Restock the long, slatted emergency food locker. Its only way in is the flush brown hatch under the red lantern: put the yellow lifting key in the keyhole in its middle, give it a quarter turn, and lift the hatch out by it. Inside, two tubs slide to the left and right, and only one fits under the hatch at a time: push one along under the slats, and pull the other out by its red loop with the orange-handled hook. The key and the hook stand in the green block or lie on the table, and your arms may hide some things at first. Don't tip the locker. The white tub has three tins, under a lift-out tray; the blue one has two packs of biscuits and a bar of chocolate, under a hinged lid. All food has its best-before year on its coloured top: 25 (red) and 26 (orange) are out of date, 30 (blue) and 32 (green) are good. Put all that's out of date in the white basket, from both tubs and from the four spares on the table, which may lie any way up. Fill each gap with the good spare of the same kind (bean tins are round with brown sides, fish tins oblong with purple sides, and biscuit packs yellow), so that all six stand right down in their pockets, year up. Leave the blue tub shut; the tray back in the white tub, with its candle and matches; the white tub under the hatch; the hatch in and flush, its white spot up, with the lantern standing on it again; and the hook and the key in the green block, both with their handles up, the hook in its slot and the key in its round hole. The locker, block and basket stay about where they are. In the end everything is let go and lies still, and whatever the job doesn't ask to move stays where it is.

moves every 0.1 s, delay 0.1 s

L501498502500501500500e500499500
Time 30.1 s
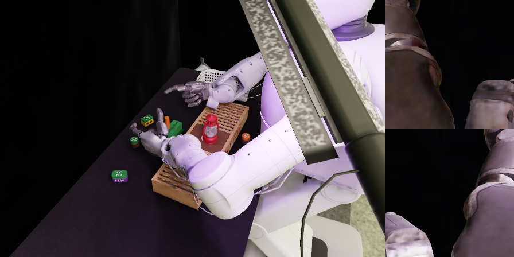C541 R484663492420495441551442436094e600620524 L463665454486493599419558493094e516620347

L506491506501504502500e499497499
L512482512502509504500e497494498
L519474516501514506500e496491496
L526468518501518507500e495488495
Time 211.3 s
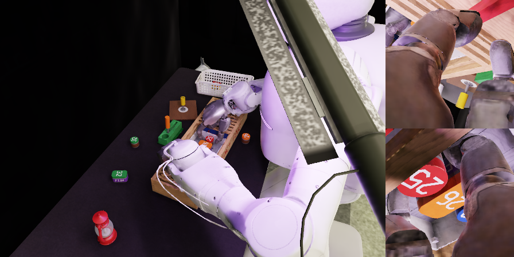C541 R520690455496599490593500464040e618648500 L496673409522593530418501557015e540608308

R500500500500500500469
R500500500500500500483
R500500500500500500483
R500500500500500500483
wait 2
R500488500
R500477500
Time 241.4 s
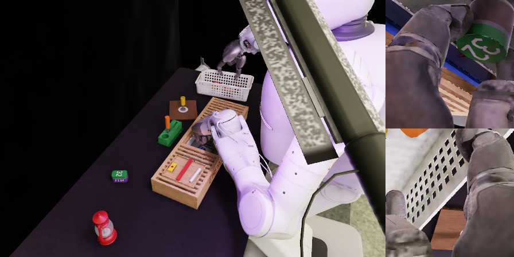C541 R546670544506599511587500451059e642592532 L519688454511596526411498546029e547646344

L499502500e507504502
L499503500e507504502
L501504500
L500500500
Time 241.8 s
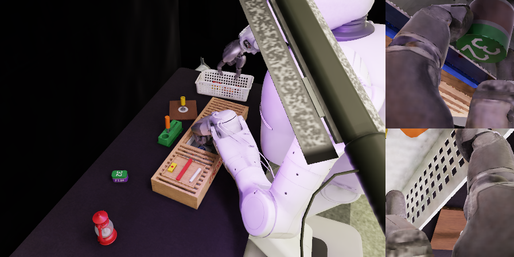C541 R546670544506599511587500451059e642592532 L519689455511596527411497546029e548647344

L500500500
hold
hold
hold
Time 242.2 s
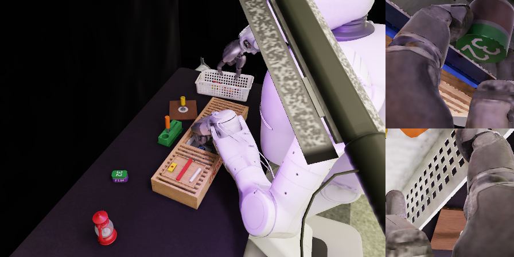C541 R546670544506599511587500451059e642592532 L519689455511596527411497546029e548647344

L500498499
L500495499
L500496500
hold
hold
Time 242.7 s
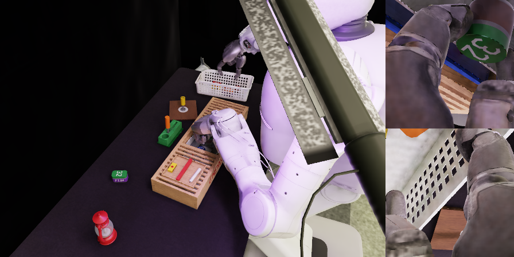C541 R546670544506599511587500451059e642592532 L519688455511596526411498546029e548647344

hold
L501501500
L501503500
L502504500
L502503501
L501503501
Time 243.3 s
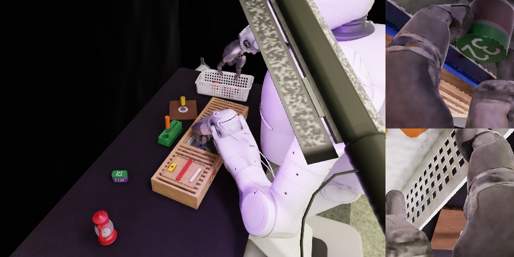C541 R546670544506599511587500451059e642592532 L519689455511596526411498546029e548647344

L500504500
L501504500
L501504500
L500504500
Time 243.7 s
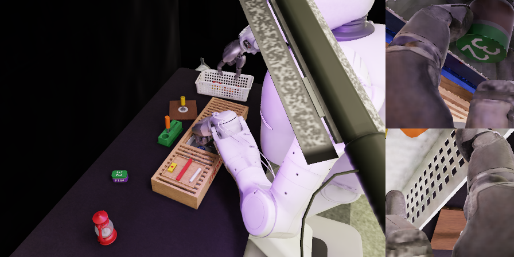C541 R546670544506599511587500451059e642592532 L520690455511596526411498546029e549647344

L500503500
L501503501
L501504500
L500500500
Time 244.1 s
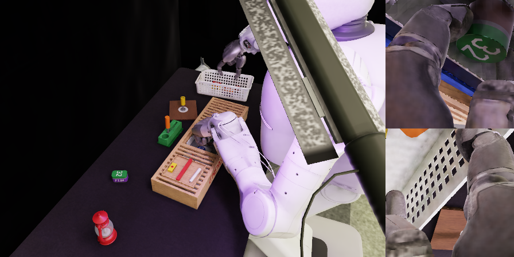C541 R546670544506599511587500451059e642592532 L519691455511596527411497546029e549647345

hold
hold
hold
hold
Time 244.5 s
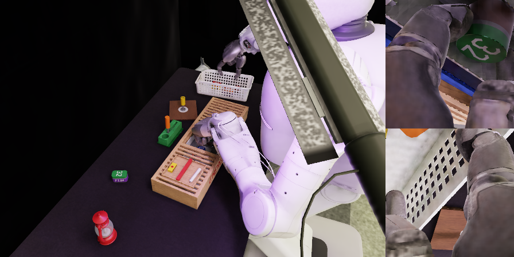C541 R546670544506599511587500451059e642592532 L519691455511596526411497546029e549647345

L500501500500500500514
L500501500500500500514
L500501500500500500509
hold
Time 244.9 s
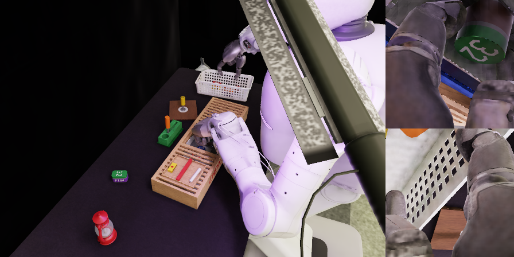C541 R546670544506599511587500451059e642592532 L519691455511596526411498546037e549647345

hold
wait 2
L500487500
L500475500
L499471500500500500512
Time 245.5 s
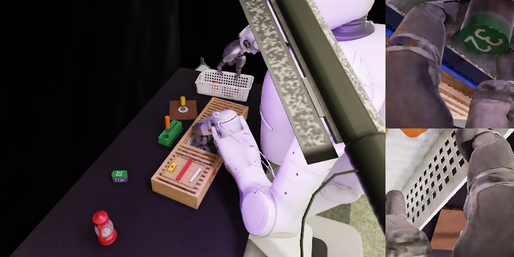C541 R546670544506599511587500451059e642592532 L520686455511596526411498546037e548647345

L499472500500500500512
L499478500500499500525
L500484500500500500520e509505505
L500492500500500500511e509505504
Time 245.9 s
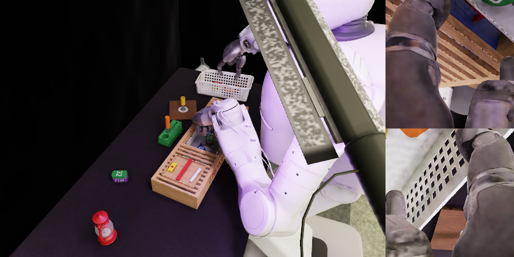C541 R546670544506599511587500451059e642592532 L519676455511596526411498546065e548647345

L501498500
hold
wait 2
L486497495498499501500e492497500
L453487483494498501500e474488500
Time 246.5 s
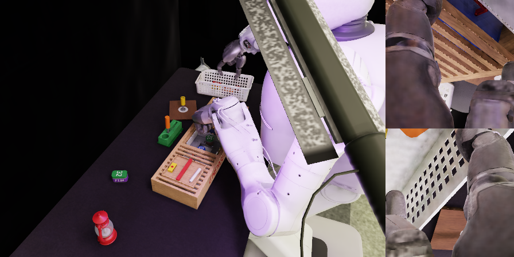C541 R546670544506599511587500451059e642592532 L518676454511596525411498545067e546646346

L420468470490495502500e456477499
L408448462491494502500e450469499
L420440462494494501500e457467497
L451454474497496500500e472476498
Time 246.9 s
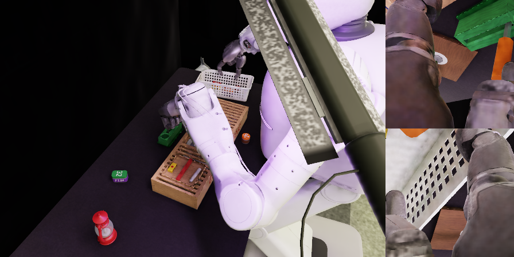C541 R546670544506599511587500451059e642592532 L484657440509599514408502539067e533638346

L481480490e489490499
L496496498
hold
hold
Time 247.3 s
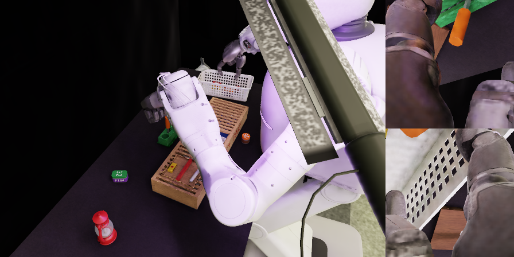C541 R546670544506599511587500451059e642592532 L479652438508599513407502537067e527633345

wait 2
L496504499e499499499
L483516496500497499500e497497498
L467530490500493498500e495494497
L454540481500492498500e493491495
L445546470500491499500e493489494
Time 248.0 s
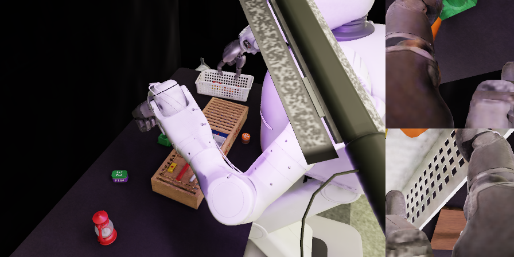C541 R546670544506599511587500451059e642592532 L466664434510598514405505530067e526631344

L442547458499491501500e493489493
L445543450497492503500e493489493
L452536449497493504500e494490494
L463526455497495504500e496492495
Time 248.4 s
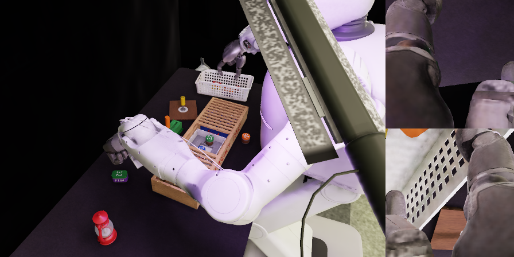C541 R546670544506599511587500451059e642592532 L443682414505599513402503518067e523627342

L479514471498497503500e498495497
L492504489e499498498
hold
hold
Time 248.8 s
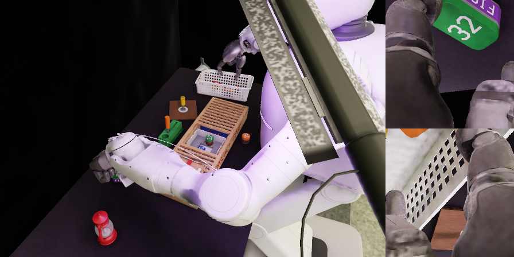C541 R547670544506599511587500451059e642592532 L438686407502599511401500515067e522625341

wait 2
L501508505500501500500e499502504
L503521512500503500500e499506512
L505523514500504500500e499507514
L503511508e500503507
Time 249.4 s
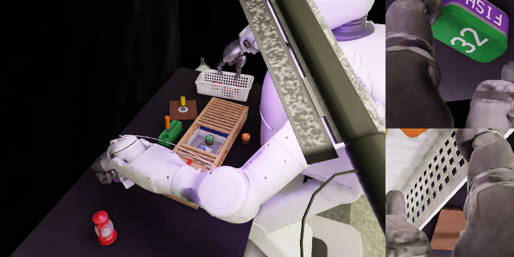C541 R546670544506599511587500451059e642592532 L439692410502599511402500518067e522626343

L500502502
hold
hold
hold
L500500501500500500462
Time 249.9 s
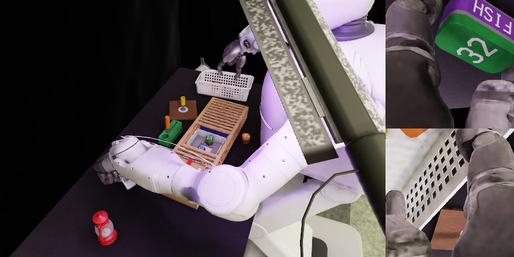C541 R546670544506599511587500451059e642592532 L439693411502599511402500519067e522627345

L500500501500500500462
L500500500500500500484
L500500500500500500485
L500500500500500500485
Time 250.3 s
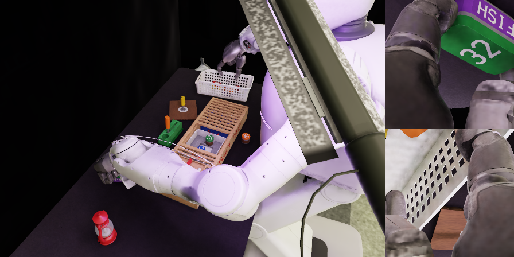C541 R547670544506599511587500451059e642592532 L439693411502599511402500519049e522627344

L500500500500500500485
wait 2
L500492500
L500483500
L499481499
L500484499
L500491499
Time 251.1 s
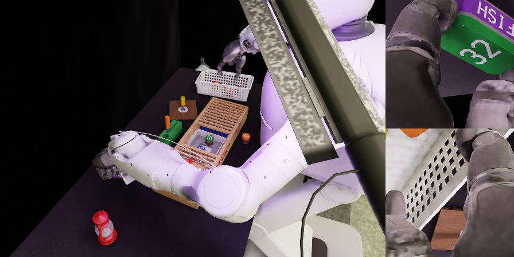C541 R547670544506599511587500451059e642592532 L439686411502599511402500519049e521625343

L500497499
hold
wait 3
L504499504500501500490e500500500
L515494515501504499490e501500498
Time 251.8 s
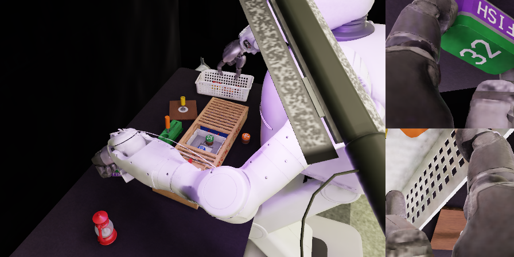C541 R547670544506599511587500451059e642592532 L440685411502599511402500520049e522625342

L530488528501508498490e502501496
L544484537502512498490e503501494
L555481540502515498490e504501493
L563480538501516498490e504500492
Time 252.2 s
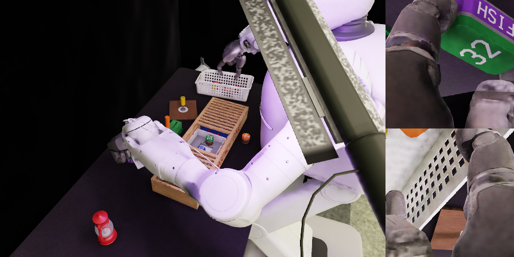C541 R547670544506599511587500451059e642592532 L457678426507599513407502536049e523625340

L565480533501515497490e504500492
L561482524501514497490e504500493
L549486516501511498490e504500494
L530492509500506499490e502500497
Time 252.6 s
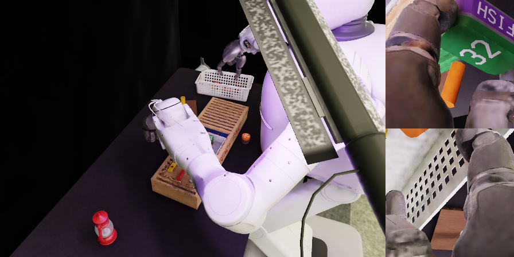C541 R547670544506599511587500451059e642592532 L483670437513598512416505554049e524625337

L511498503e501500499
hold
hold
hold
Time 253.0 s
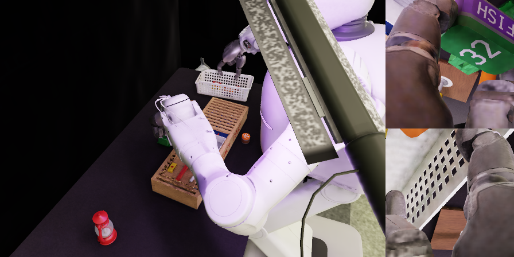C541 R547670544506599511587500451059e642592532 L485670438514598512417505555049e526627337

hold
L519505506499503500490e505506501
L560512519498507501490e516521506
L589510526499509502490e525531509
L573501519501507502490e523525507
L531498508501503501490e511511503
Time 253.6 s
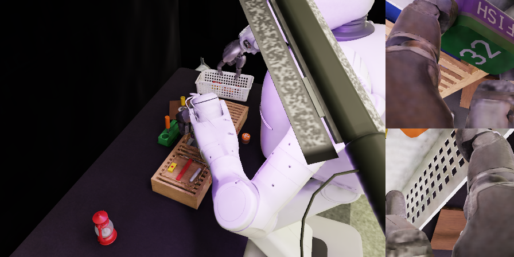C541 R547670544506599511587500451059e642592532 L513673445512599509423504564049e531634339

L505499502
hold
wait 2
L499515500499499501490e501502502
L500542500496500503490e503505505
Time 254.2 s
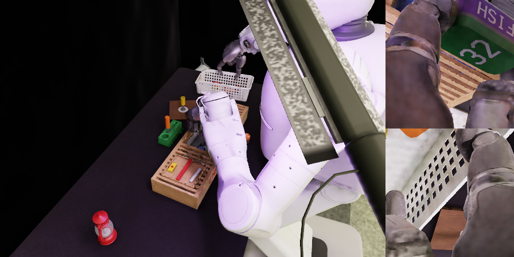C541 R547670544506599511587500451059e642592532 L514675446511599509423503563049e533636340

L502547500495501503490e504506506
L503523500497501502490e502503504
L501504500
hold
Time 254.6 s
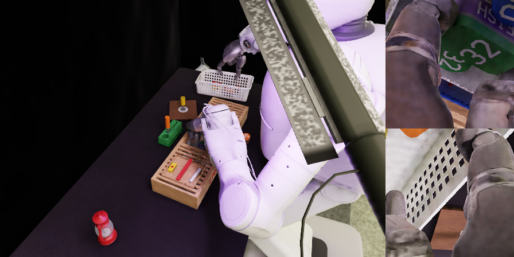C541 R547670544506599511587500451059e642592532 L515687446508600504423504564049e534637341

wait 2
L500502500501500499490
L500503500
L501504500501501499490
L501503501
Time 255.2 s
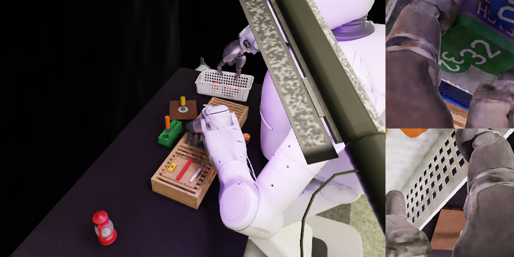C541 R547670544506599511587500451059e642592532 L515687446509599505423504564049e534637341

L500503500
L500503500
L501504500
L501503500
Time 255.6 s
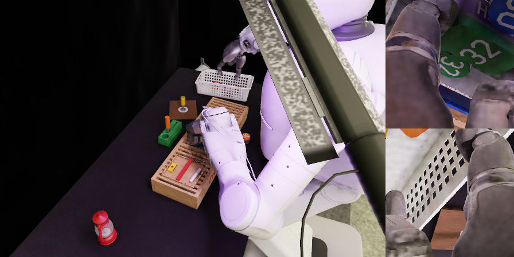C541 R547670544506599511587500451059e642592532 L515689446509599505424503564049e534637341

L500504500
L500505500
L500500500
L500500500
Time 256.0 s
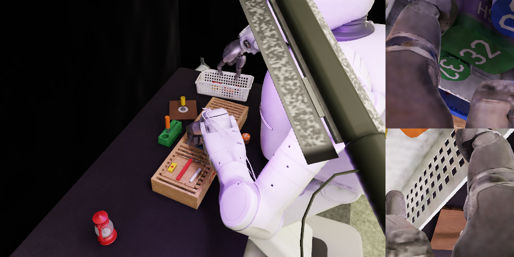C541 R547670544506599511587500451059e642592532 L515690446509599505424504565049e534637341

hold
hold
hold
hold
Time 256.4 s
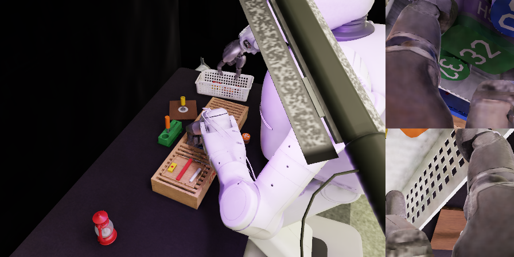C541 R547670544506599511587500451059e642592532 L514690446509599505424504564049e534637341

L500500500500500500514
L500500500500500500514
L500500500500500500509
hold
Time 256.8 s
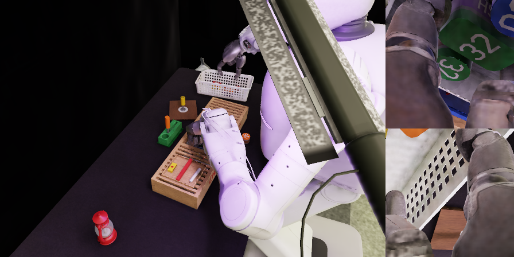C541 R547670544506599511587500451059e642592532 L514690446509599505424504564057e534637341

hold
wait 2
L500487500
L500474500
L499468500
